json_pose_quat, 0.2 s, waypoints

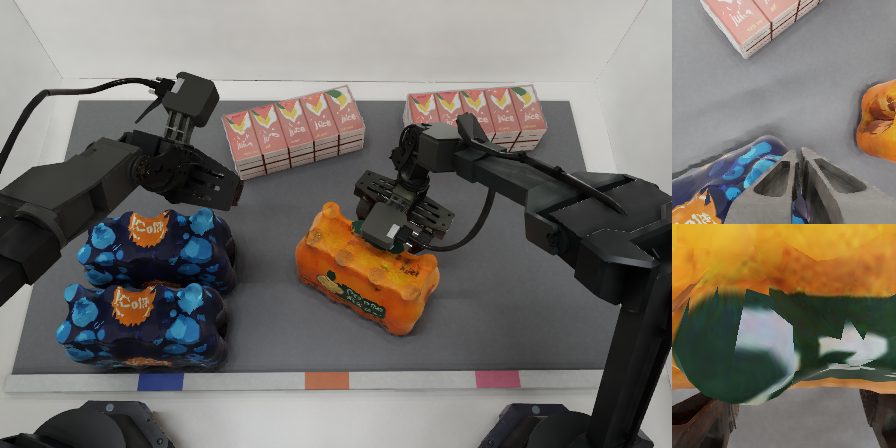R 330 -97 90, -30 16 -94, 51 86 -1, 67. L 346 160 247, 43 -19 -88, -38 -92 1, 0. Camera 5 -2 852, 42 -1 -91, 0 -100 1
{"right": {"position": [0.330, -0.097, 0.090], "rotation": [0.169, -0.260, -0.950, -0.040], "gripper": 0.067}, "left": {"position": [0.346, 0.160, 0.247], "rotation": [0.051, 0.952, -0.187, 0.235], "gripper": 0.000}}

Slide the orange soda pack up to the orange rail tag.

{"right": {"position": [0.305, -0.071, 0.084], "rotation": [0.183, -0.243, -0.952, -0.037]}}
